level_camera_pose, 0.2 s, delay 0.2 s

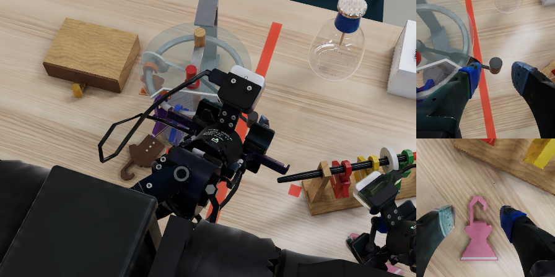R 233 759 224, -26 89 37, 82 0 57, 44. L 55 619 349, 40 57 72, 87 1 -49, 33. Camera 800, 0 89 45, 100 0 0
R558690306474589537582500557044 L514655337540557572587501451033

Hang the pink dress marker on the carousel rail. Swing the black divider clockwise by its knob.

R558693306475590536582500558044 L515658339540556572587500452034
